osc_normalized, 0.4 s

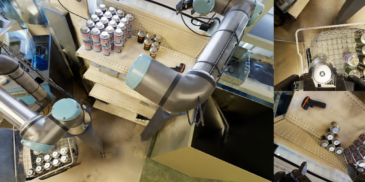R 378 -372 425, 49 0 -87, 2 100 1, 88. L 220 692 -356, 0 0 -100, -100 -6 0, 44. Camera -298 107 876, 45 -20 -87, -22 -97 11

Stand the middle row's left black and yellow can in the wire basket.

[0.000, 0.000, 0.000, 0.000, 0.000, 0.000, -1.00, -0.426, -0.128, -0.546, 0.000, 0.000, 0.078, 0.55]
